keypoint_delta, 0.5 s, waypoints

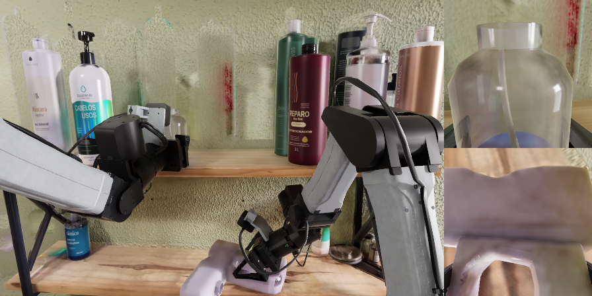R 45 398 612, -76 60 26, 32 1 95, 87. L -114 98 617, 22 -21 95, 98 1 -22, 67. Camera 438, 0 19 98, 100 2 0

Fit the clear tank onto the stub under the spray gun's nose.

R505497502514501543491500466 L500500500460500509540500490
